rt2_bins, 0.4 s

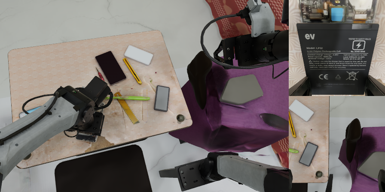R 279 -354 321, 49 -1 -87, 2 -100 2, 98. L 236 58 31, 0 0 -100, -37 -93 0, 62. Camera 62 1 728, 33 -21 -92, -25 -96 14

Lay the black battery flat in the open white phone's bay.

0 128 128 128 128 128 128 0 128 128 128 128 128 128 121
